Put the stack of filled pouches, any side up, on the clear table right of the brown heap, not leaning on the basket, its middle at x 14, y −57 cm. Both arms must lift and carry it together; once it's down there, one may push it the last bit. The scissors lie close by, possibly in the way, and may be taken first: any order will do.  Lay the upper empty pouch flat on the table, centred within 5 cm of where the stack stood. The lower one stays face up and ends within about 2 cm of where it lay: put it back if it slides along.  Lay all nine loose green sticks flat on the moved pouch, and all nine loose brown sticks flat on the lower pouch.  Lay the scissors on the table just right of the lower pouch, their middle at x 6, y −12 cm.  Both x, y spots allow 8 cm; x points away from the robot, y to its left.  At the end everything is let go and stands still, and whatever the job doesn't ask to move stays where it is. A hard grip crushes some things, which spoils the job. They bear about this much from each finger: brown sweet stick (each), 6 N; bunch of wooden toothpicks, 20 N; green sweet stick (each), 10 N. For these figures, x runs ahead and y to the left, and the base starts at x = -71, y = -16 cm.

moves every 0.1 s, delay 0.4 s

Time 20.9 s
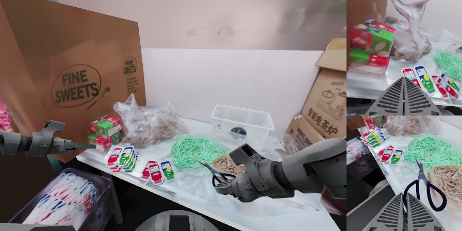C526 R541617335466582547584503555008e633544247 L405615395552556564585467459000e385564261 E500527

R486485517506496500492
R488486516505496500492
R491495510503497500492e489531511
R490503509503498500492e485540506
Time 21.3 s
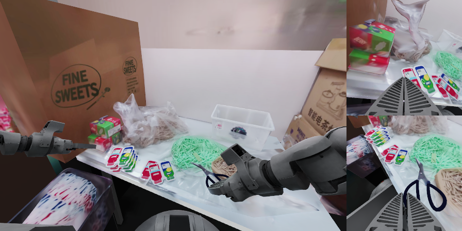C526 R536618336465582546581502558008e632549255 L405615395552556564585467459000e385564261 E500527

R488516504
R490532502
R495544504
R496548496e485533476
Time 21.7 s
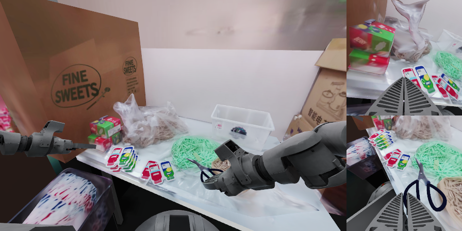C526 R532616340463580547579500561008e630557260 L405615395552556564585467459000e385564261 E500527

R495543494498499501492e486527478
R496533494
R498524495
R499516499
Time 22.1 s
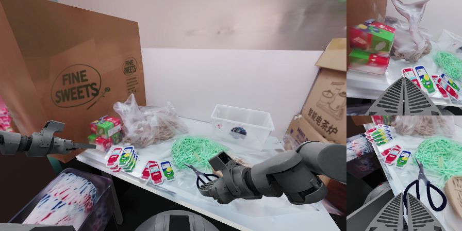C526 R530631342463579549579499561008e624569257 L405615395552556564585467459000e385564261 E500527

R499515498
R499509498500499500516
R499504498500499500516
R500502499500500499514
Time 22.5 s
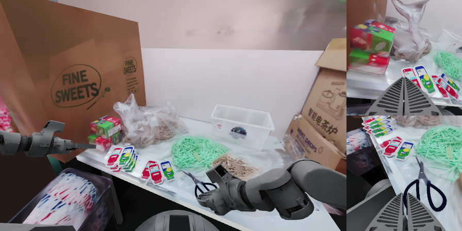C526 R529641342462580548579500562008e621575252 L405615395552556564585467459000e385564261 E500527

hold
hold
R499501498
R499501498
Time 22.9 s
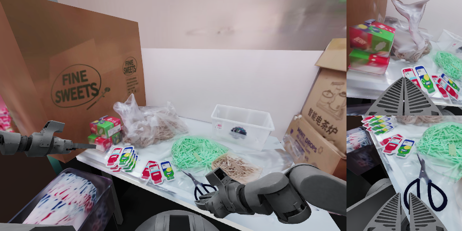C526 R529644341463580548579500562022e621576251 L405615395552556564585467459000e385564261 E500527

hold
hold
hold
hold
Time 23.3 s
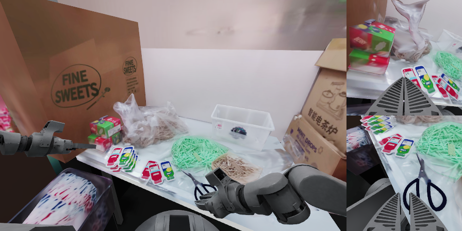C526 R529644341463580548579500562023e621576251 L405615395552556564585467459000e385564262 E500527

R501493499 L502506503
R501485498 L503512506
R498472503501500501477 L506522511500501500500
R494464505501500501477 L509530516
R478470519503503503493 L507523514
R463479532504505506500 L505514511
R450483539503505509500 L502507506
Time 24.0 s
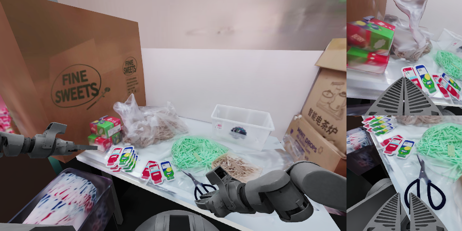C526 R528638340462580547579501562007e620577254 L407620396553557563585467459000e386565263 E500527

R447485543504506509500 L500502503
R445487544504507509500 Le498495501
R445488545504507510500e454520523 Le497495500
R445490545504507510500e454517518
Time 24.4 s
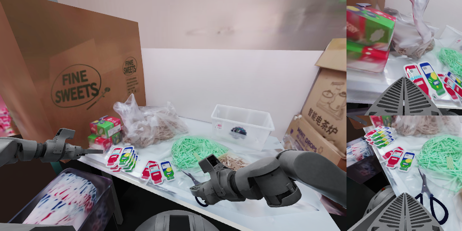C526 R516631349460576550582505558000e611584262 L409628400553556563585466458000e388567267 E500527

R445492544504507510500
R444493541503507510500
R445493540503507510500
R445493541504507510500
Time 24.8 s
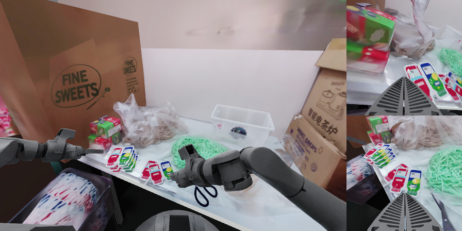C526 R496629366456569558586512550000e592593272 L409628401553556563585467459000e388567267 E500527

R445494541504507510500e446504505
R450494538503506509500e448501504
R452496530501505509500
R466496523502504506500
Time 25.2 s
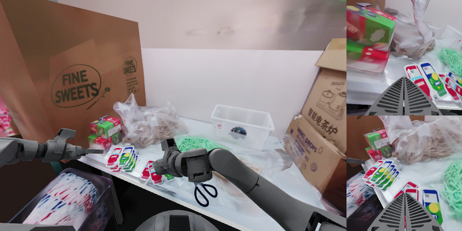C526 R474629382454560565588521543000e574597277 L409628401553556563585467459000e388566267 E500527

R479495517502503504500
R491496509
R497497504
R500498503
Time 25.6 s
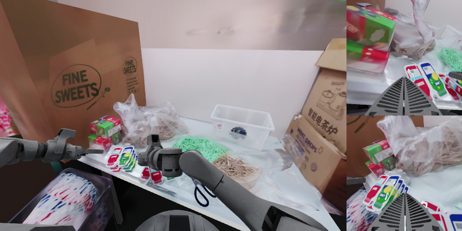C526 R457628395453553570588529537000e558597280 L409628401553556563585467459000e388566267 E500527

R501498503
R501498503
R501498503
R501498503
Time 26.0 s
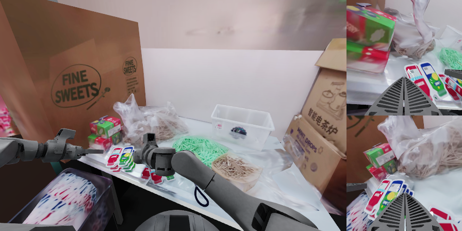C526 R455628397452552571588531536000e555596281 L409628401553556563585467459000e388566267 E500527

R501498503
R501498503
R501499501
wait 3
R499506501 L502506500
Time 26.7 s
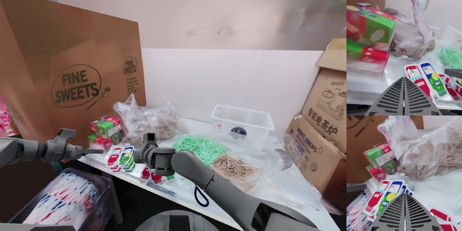C526 R455627397453552571588530536000e554596281 L409628401553556563585467459000e388567267 E500527

R497513501 L504512500
R495521501 L508519500
R492524501 L510523500
R491517500 L510517500
R491509500 L509509500
R490503500 L509503500
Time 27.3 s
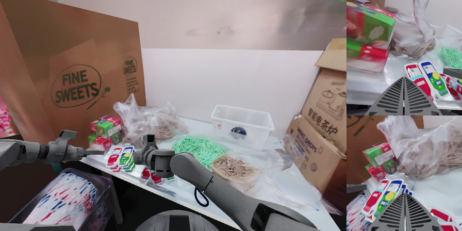C526 R454631398453551572588530537000e554596280 L410631401553556563585467458000e389568267 E500527

R490500501 L510502499
R491499501 L509502499
R491499500 L509501499
R494499499 L507501498
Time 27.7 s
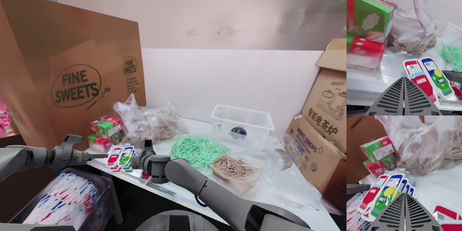C526 R450637398453552571588530536000e551596280 L414636401553556564585467458000e390571267 E500527

R495499498 L506501497
R496496498 L506498497
R496494498 L506495497
R495488497 L506489498
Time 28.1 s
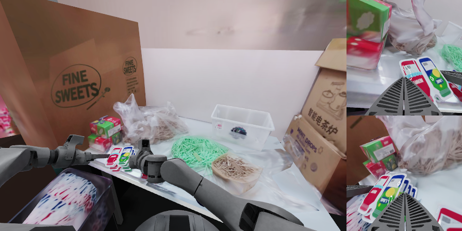C526 R448637399454552572589530536000e549595281 L415636401552557564586468459000e391572266 E500527

R495483498 L506485498
R495476498 L506477499
R495471498 L506472498
R495474498e493497501 L506476498
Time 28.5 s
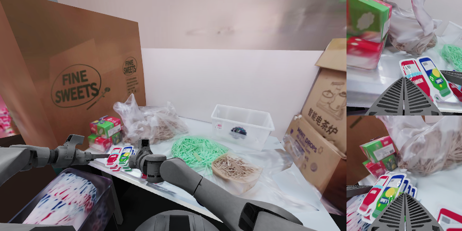C526 R448635399454552572589529536000e548595281 L416635401552557564586468459000e390571266 E500527

R495480498e492498499 L506482499
R494490496 L506490499
R494495495 L506494499
R495498496 L506496499
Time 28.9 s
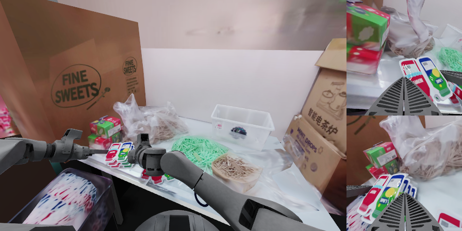C526 R449626400454552572589529536000e548594282 L416626401552557564586468459000e389570265 E500527

R495498496 L506496499
R495498496 L506497499
R495498496 L506497499
R495498497 L506497499
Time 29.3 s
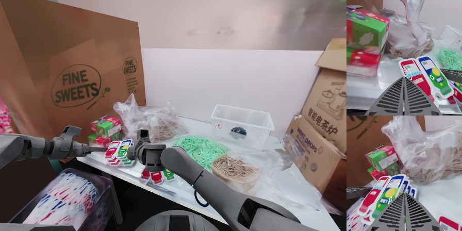C526 R448624399454552572589529536000e547594282 L415625401551557564586468460000e389569265 E500527

R495498497 L506497499
R495498497 L506497499
R495498497 L506497499
R495498497 L507496499
R495498497 L507496499
R496498497 L507496499
R503497497 L514495500501502498500
R509496497499500501500 L521494500501503498500
R525494497499501501500 L537491501500503498500
R539492497499502501500 L550490502499503498500
R549491498 L560487503500504498500
R551491498499501500500 L563486503500504498500
R553492498499502500500e522508486 L565485503500504498500
R553492497e519508484 L565484503500504498500
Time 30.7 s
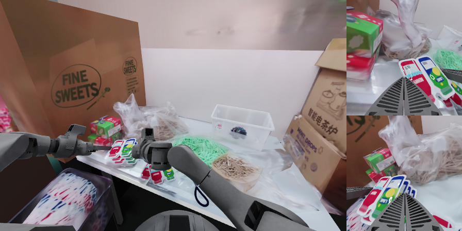C526 R459621400456551573590529533000e553596280 L426622402553557563585468458000e391572266 E500527

R550494494499501500500 L563483504500504498500
R550494494499502500500 L563482505500504498500e516509521
R550493495 L563482505501504498500e517508522
R549494495498501500500 L561482503501504499500
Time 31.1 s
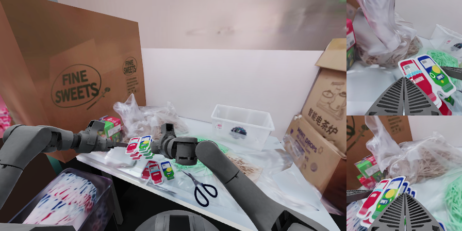C526 R482615401458551575591529530000e563598277 L449618403555557561583468455000e397578271 E500527

R547495494e521501490 L560483502501504499500
R546495494499501500500 L559484501501504498500
R546497491499501501500 L559486499500504498500
R548498489499501501500 L560488497500504499500e513498521
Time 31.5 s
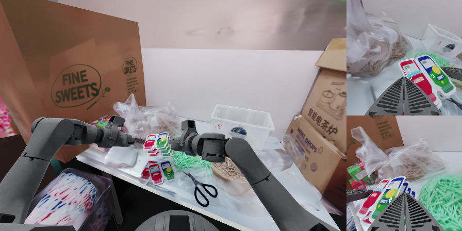C526 R504611401462551577592529526000e573599273 L471614404557557559582468452000e404582279 E500527

R549499487 L561489495500504499500
R549500486499500500500 L561490494500503498500
R549502485 L562491492500503498500
R549504483498500500500 L563493490501504499500
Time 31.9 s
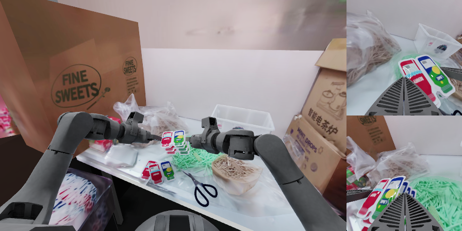C526 R527608399465551578593529522000e583598268 L494610404560557557580468449000e413584286 E500527

R549505482 L563494488501504499500
R548506481499500501500e532487470 L562493488500503499500
R549507481e529486469 L562494487500503499500e526500513
R550508481498501500500 L563494485500503498500e522497513
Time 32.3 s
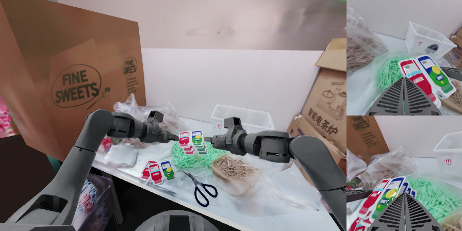C526 R549606395467551579594529520000e596595260 L517609401561557555578468446000e423586292 E500527

R549507480 L561494485500503498500
R548507478498500501500 L561494484500503498500
R548508476498501501500 L561494481500503498500
R546508474 L560494479500503498500e524496508
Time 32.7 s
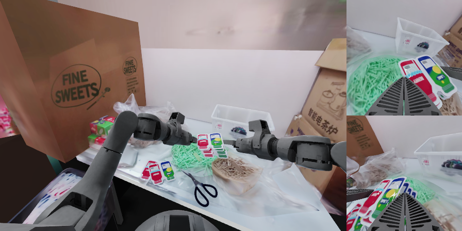C526 R572606389469551580594529519000e606590249 L539609396562557554577468444000e436588296 E500527

R545508471 L558494476500503498500e521495508
R543508470499500501500 L556494475500503498500
R542509468499501501500 L556495472500503498500
R542509466 L555496470501502498500
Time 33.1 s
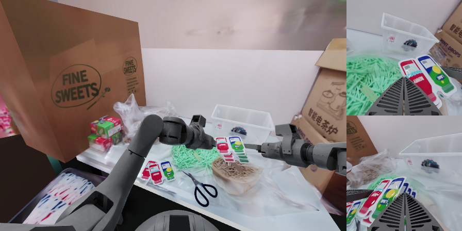C526 R594607381471551581594528516000e612585238 L562610388564557552575468443000e447588298 E500527

R542509465498501502500 L554497468500502498500
R541508465 L554497467500503498500
R541507465 L554497467500503498500
R542507465499501502500e500492482 L554497467
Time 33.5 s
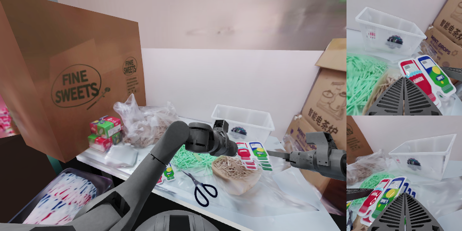C526 R613608369472551581595528515000e615580226 L582610378565557551574468441000e457587298 E500527

R541508467e498494485 L553499467
R540508469 L552500468499502498500e529488499
R530517476500501501500 L542511474499503498500e518490502
R521525482 L531519482
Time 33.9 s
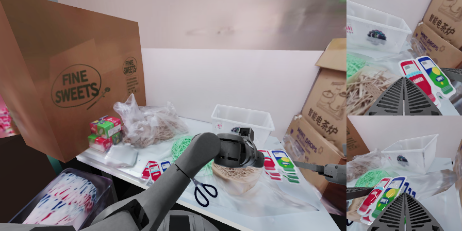C526 R632610355473552581595528513000e615575217 L601612365566557549573468439000e469586296 E500527

R510534489 L520529488
R504538494 L514534491
R500531498 L509530493
R498522500 L507523495e499498504
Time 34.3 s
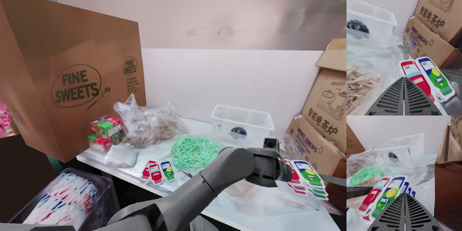C526 R647617345475553581595528511000e615574214 L616618355567557548572468438000e477584294 E500527

R497515501 L507516496e499496506
R496511502 L505512498
R495508502 L505509497
R495509501 L505508497
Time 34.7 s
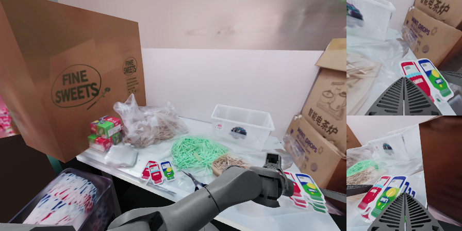C526 R649632342475554581595529510000e612577214 L618631353567556548572467438000e478584293 E500527

R499504499 L501502498
R503501497 L497497498
R507500497e501502506 L494496499e489499508
R510499498 L492498501e489498509
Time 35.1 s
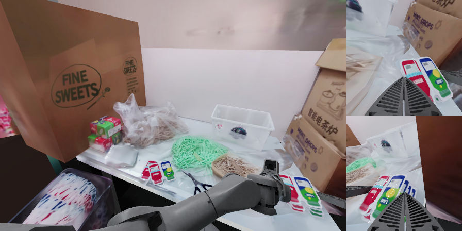C526 R649637343475552581595529511000e612579216 L618637353567556548572467439000e477584294 E500527

R508497500 L493496506
R505498500 L497496504
R503498500 L500497501
R503499500 L500498501
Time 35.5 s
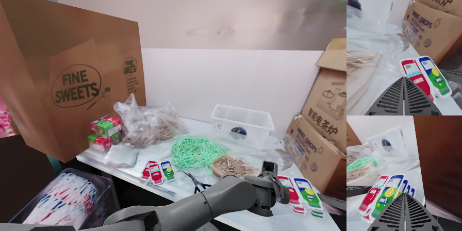C526 R651637341473552581595530512000e612579217 L616637352568556546570466438000e475584295 E500527

R503499500 L501498501
L501498501
L501498501
L501498501
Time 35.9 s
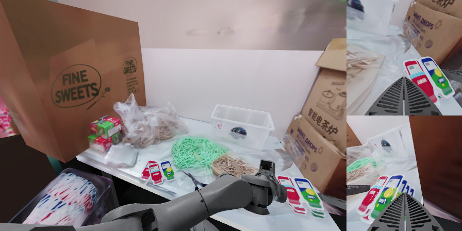C526 R651637341473552581595530512000e612579218 L616637353568556547570466438000e473584296 E500527

L501498500
L501498500
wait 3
R500494500 L500492500
R500488500 L500485500
R499479499 L498469501
R499472498 L498456501
R499469498 L490453505502501501500
R498470498 L481457508504502502500
